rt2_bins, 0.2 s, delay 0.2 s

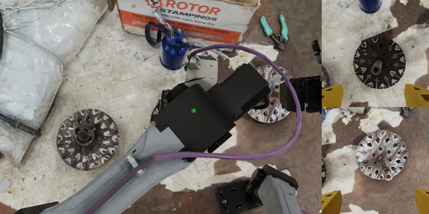R 182 -326 237, 47 -1 -88, -12 -99 -5, 73. L 209 -87 237, 44 -7 -89, -33 -94 -8, 59. Camera 57 10 801, 28 -7 -96, -26 -97 0

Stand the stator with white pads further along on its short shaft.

0 126 126 119 129 126 128 90 128 128 128 128 128 128 90
